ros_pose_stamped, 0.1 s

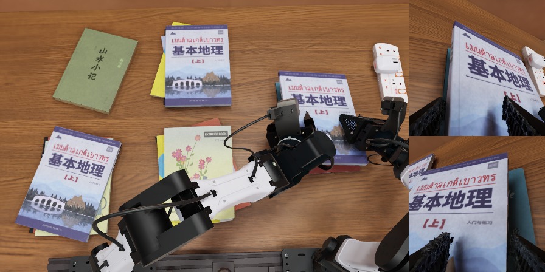R 332 -339 107, 76 36 -54, 10 -89 -45, 53. L 331 -192 126, 82 -30 -49, -4 -88 48, 53. Camera 32 35 897, 32 -1 -95, -3 -100 0
right_pose: {position: {x: 0.3322, y: -0.3392, z: 0.1067}, orientation: {x: -0.877, y: 0.052, z: -0.418, w: 0.231}}
right_gripper: {position: 0.0526}
left_pose: {position: {x: 0.3308, y: -0.1918, z: 0.1264}, orientation: {x: 0.858, y: 0.097, z: 0.452, w: 0.227}}
left_gripper: {position: 0.0526}

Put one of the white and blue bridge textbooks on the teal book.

right_pose: {position: {x: 0.3442, y: -0.3274, z: 0.1052}, orientation: {x: -0.842, y: 0.006, z: -0.443, w: 0.307}}
right_gripper: {position: 0.0519}
left_pose: {position: {x: 0.3274, y: -0.2527, z: 0.1270}, orientation: {x: 0.854, y: 0.049, z: 0.415, w: 0.309}}
left_gripper: {position: 0.0516}
